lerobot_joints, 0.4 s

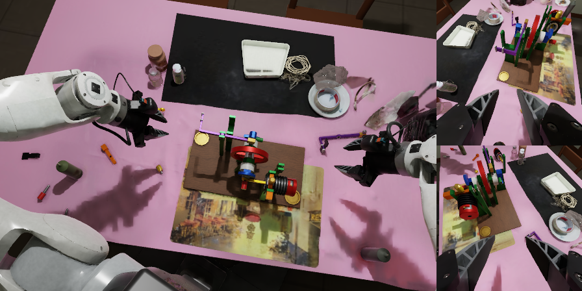R joints 4 -47 -12 -60 42 6 74, 519 -176 206, -2 54 -84, 100 5 1, 56. L joints -95 -32 121 -122 -77 12 -28, 338 290 204, 34 -43 -84, -78 -63 0, 33. Camera 152 -5 960, 28 17 -95, 53 -85 0
{"right_j1.pos": 3.5, "right_j2.pos": -46.7, "right_j3.pos": -12.0, "right_j4.pos": -60.4, "right_j5.pos": 41.6, "right_j6.pos": 5.8, "right_j7.pos": 74.3, "right_grip.pos": 70, "left_j1.pos": -95.1, "left_j2.pos": -32.0, "left_j3.pos": 121.4, "left_j4.pos": -121.9, "left_j5.pos": -77.4, "left_j6.pos": 12.4, "left_j7.pos": -27.5, "left_grip.pos": 42}

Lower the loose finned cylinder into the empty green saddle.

{"right_j1.pos": 3.5, "right_j2.pos": -46.7, "right_j3.pos": -12.1, "right_j4.pos": -60.4, "right_j5.pos": 41.6, "right_j6.pos": 5.9, "right_j7.pos": 74.2, "right_grip.pos": 69, "left_j1.pos": -84.8, "left_j2.pos": -31.5, "left_j3.pos": 114.6, "left_j4.pos": -112.3, "left_j5.pos": -76.1, "left_j6.pos": 9.6, "left_j7.pos": -32.3, "left_grip.pos": 43}
